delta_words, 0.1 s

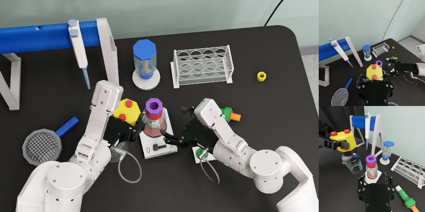R 40 878 334, -70 41 58, 65 2 76, 71. L -71 771 311, 32 56 76, 92 -1 -38, 56. Camera 1007, 0 92 39, 100 0 0

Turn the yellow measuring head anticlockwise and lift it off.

R left 12 up 42 near 9 tipnear 2 cw 6 tipright 3 L left 36 down 2 near 20 cw 3 tipleft 1 close 12
